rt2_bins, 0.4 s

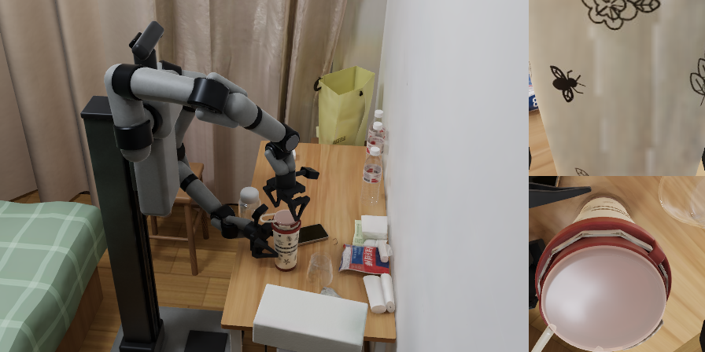R 384 -96 214, 5 -4 -100, 69 -72 7, 89. L 377 -83 68, 86 -52 1, -52 -86 0, 88. Camera 474 -1535 1319, -9 82 -56, 99 11 0

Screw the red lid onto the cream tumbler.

0 127 127 141 129 128 128 0 115 135 129 128 128 128 0
